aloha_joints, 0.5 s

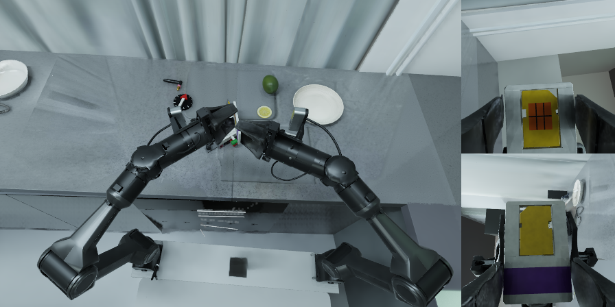R joints 41 66 -68 79 28 8, 219 16 353, 40 92 0, 7 -3 -100, 53. L joints -29 60 -62 -88 24 0, 258 46 355, 59 -80 6, -10 0 99, 53. Camera -115 28 873, 47 2 -88, 6 -100 1
[-0.512, 1.049, -1.082, -1.538, 0.413, -0.001, 0.54, 0.716, 1.158, -1.179, 1.376, 0.480, 0.143, 0.54]

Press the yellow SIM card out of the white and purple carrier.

[-0.512, 1.049, -1.082, -1.537, 0.413, -0.003, 0.68, 0.716, 1.158, -1.179, 1.376, 0.480, 0.143, 0.13]
